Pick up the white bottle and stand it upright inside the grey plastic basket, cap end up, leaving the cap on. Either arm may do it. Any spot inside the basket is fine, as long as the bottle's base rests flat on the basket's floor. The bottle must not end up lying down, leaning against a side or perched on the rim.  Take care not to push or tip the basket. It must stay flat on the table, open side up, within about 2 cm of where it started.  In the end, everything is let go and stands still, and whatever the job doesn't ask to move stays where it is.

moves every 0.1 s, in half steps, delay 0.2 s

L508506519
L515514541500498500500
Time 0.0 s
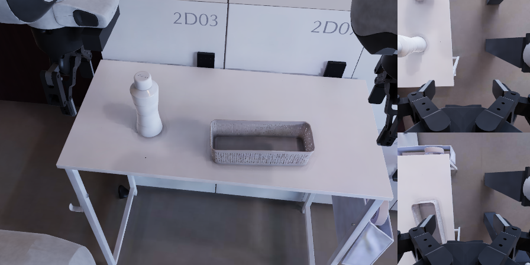C550 R573622353500600499486499401085e560536236 L449621366498600500487500401085e437536252

L525522562500496500500
L529524566498494498500
L527518560
L525518560500496500500
L525522562500496500500
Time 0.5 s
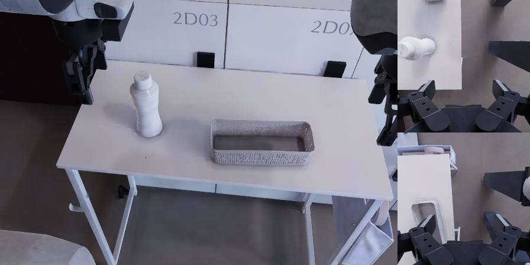C550 R573622353500600499486499401085e560536236 L454626379499600500489499401085e439531265

L525522560500496500500
L525524560500494500500
L525522562
L525524558500496500500
L523528560
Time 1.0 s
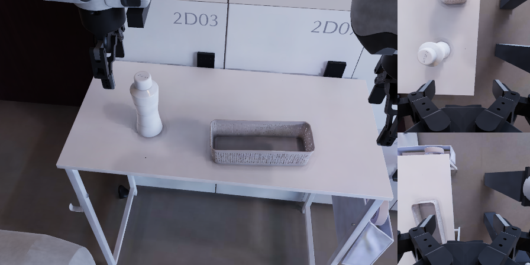C550 R573622353500600499486499401085e560536236 L460631394499600500493500400085e441529283

L520530557500496500500
L520530553
L513520533500496500500
L508518521
L507520515
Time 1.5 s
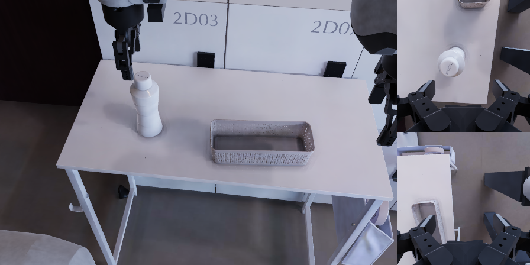C550 R573622353500600499486499401085e560536236 L465638407500600500496500400085e443530299

L508526519
L506522520500498500500
L503514514
L503512510
L503514510
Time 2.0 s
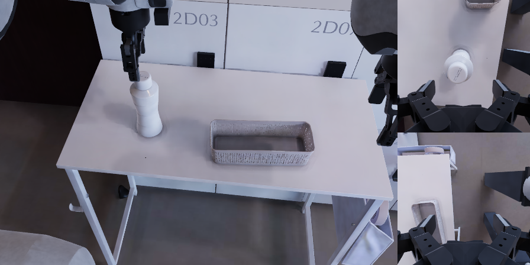C550 R573622353500600499486499401085e560536236 L467643411500600500497500400085e444531305

L505512512500498500500
L505512512
L503510510
L500506506
hold
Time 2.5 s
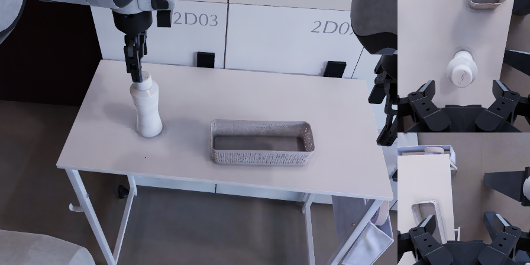C550 R573622353500600499486499401085e560536236 L468646413500600500498500400085e445532307

hold
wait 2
L500526500
L502552502
L502544504
L502534504
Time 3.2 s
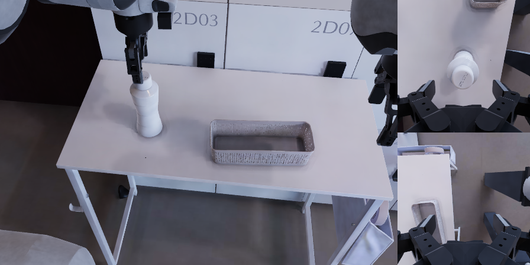C550 R573622353500600499486499401085e560536236 L468650413500600500498500400085e445532310

L500524500
L500538498
L502538502
L500516504
L500510502
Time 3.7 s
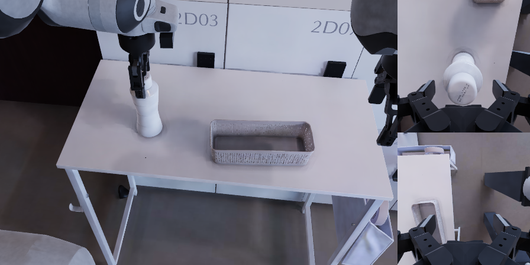C550 R573622353500600499486499401085e560536236 L468660413500600500498500400085e446534315

L500512500
L500518500
L500518500
L500514502
L500514500
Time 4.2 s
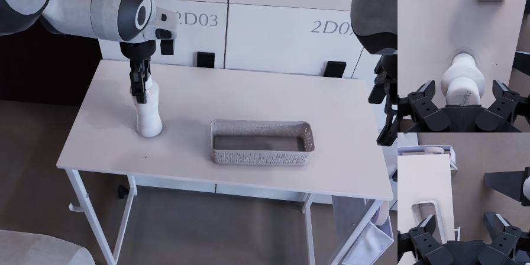C550 R573622353500600499486499401085e560536236 L468663413500600500498500400085e446535317

L500512502
L500506500500500500460
L500502500500500500460
L500500500500500500460
L500500500500500500460
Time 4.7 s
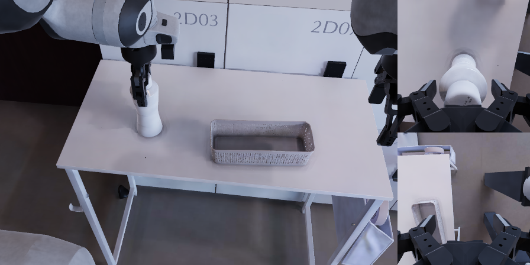C550 R573622353500600499486499401085e560536236 L468665413500600500498500400073e446536319

L500500500500500500460
L500500500500500500460
L500500500500500500460
hold
hold
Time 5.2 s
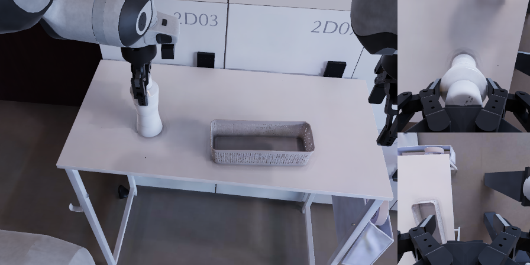C550 R573622353500600499486499401085e560536236 L468665413500600500498500400064e446535317

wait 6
L500474500
L500450500
L510412495
L519398492
L555414482
L578436474
L586476469
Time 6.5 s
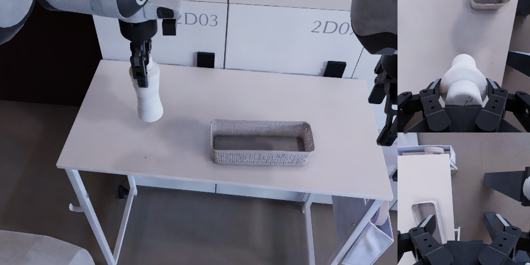C550 R573622353500600499486499401085e560536236 L472645412500600500498500400064e446532309

L572494476
L563504479
L541502489
L545502488
L549504486
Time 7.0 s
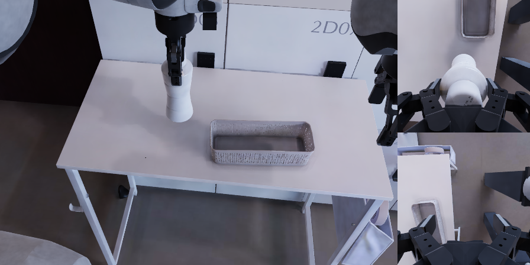C550 R573622353500600499486499401085e560536236 L491642405500600500498500400064e448531306

L575506478
L551502486
L539502491
L545504488
L571506478
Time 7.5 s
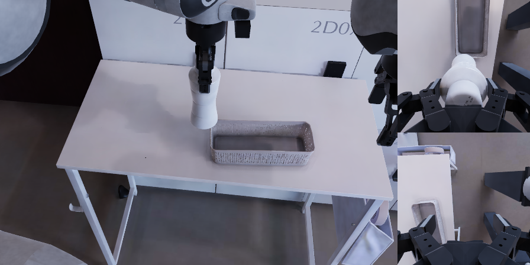C550 R573622353500600499486499401085e560536236 L503643402500600500498500400064e451532307

L549502488
L530502494
L526500496
L535502489
L529502492
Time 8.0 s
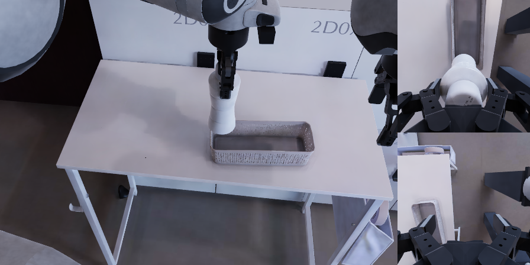C550 R573622353500600499486499401085e560536236 L515644398500600500498500400064e453533308

L518502497
L516500499
L516500497
L516500497
L514500497
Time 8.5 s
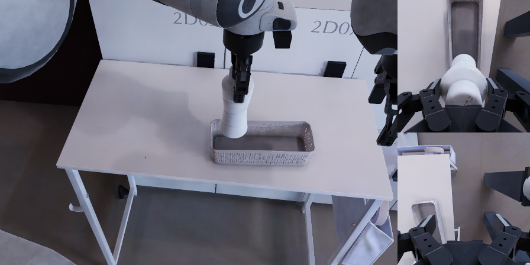C550 R573622353500600499486499401085e560536236 L521645396500600500498500400064e455533309

L516500497
L508500497
hold
hold
hold
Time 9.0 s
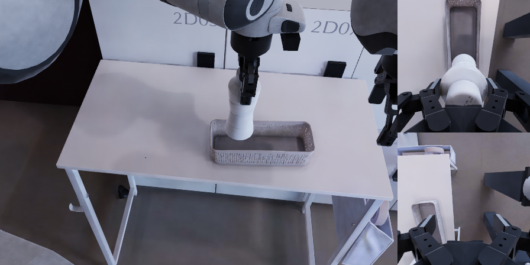C550 R573622353500600499486499401085e560536236 L524645395500600500498500400064e456534310

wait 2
L500514502
L502528502
L502550502
L502554500
L500544500
L500532502
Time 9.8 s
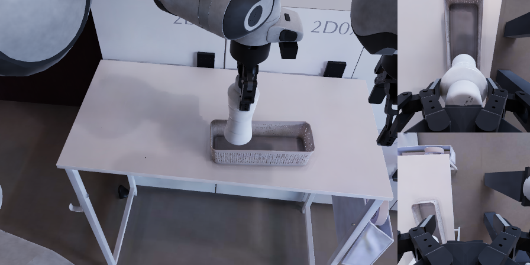C550 R573622353500600499486499401085e560536236 L524653395500600500498500400064e457535313

L500526502
L500528500
L500524500
L500516500
L500514500
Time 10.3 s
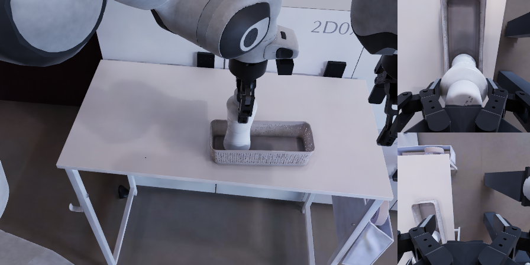C550 R573622353500600499486499401085e560536236 L524660395500600500498500400064e458537317

L500516500
L500518500
L500514502
L500508500
hold
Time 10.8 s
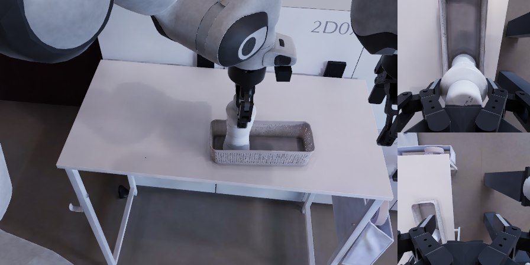C550 R573622353500600499486499401085e560536236 L523664395500600500498500400064e459538319

hold
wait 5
L500504500500498500521
L500504500500498500521
L500504500500500500521
L500502500500502500515
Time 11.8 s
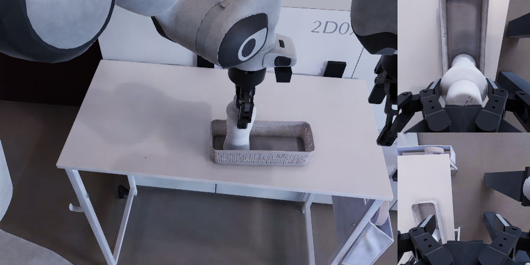C550 R573622353500600499486499401085e560536236 L524664395500600500499500400070e459538319

L500498500500500500506
hold
hold
hold
hold
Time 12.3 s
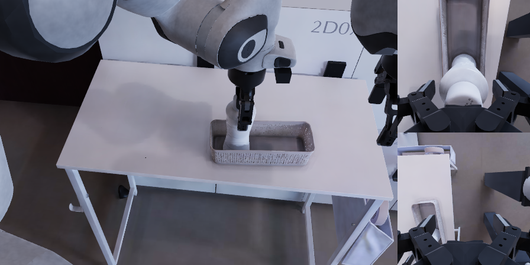C550 R573622353500600499486499401085e560536236 L524665395500600500499500400085e459538319

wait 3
L500474500
L500448500
L500416498
L500406498
L500418498
L498434500
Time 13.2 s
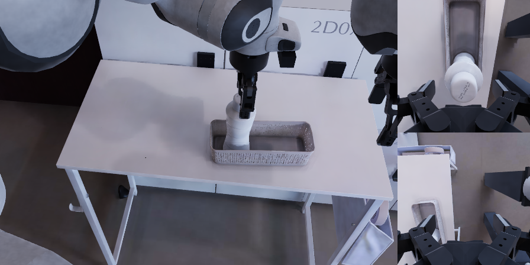C550 R573622353500600499486499401085e560536236 L524650395500600500499500400085e457535313

L500472500
L500494500
L500506500
L500504502
hold
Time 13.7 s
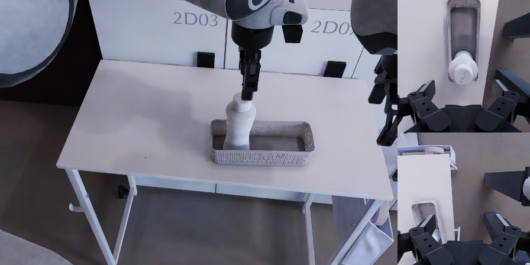C550 R573622353500600499486499401085e560536236 L523641395500600500499500400085e455533309

hold
hold
hold
hold
hold
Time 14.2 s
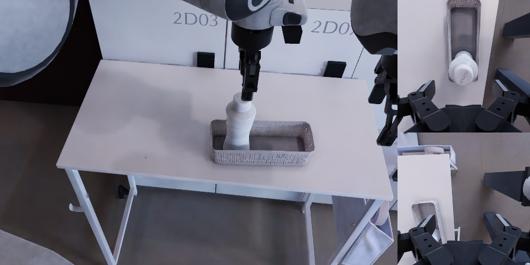C550 R573622353500600499486499401085e560536236 L524641395500600500499500400085e455533309

hold
hold
hold
hold
hold
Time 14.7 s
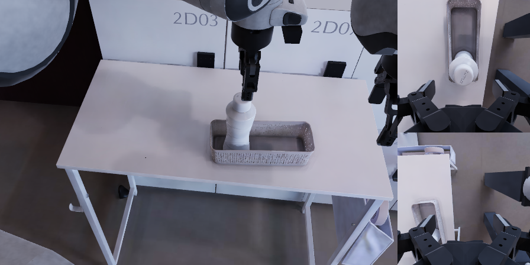C550 R573622353500600499486499401085e560536236 L524641395500600500499500400085e455533309

hold
hold
hold
hold
hold
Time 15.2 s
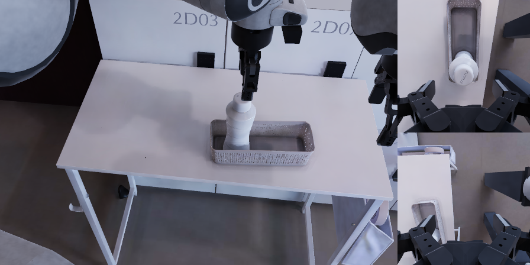C550 R573622353500600499486499401085e560536236 L524641395500600500499500400085e455533309

done
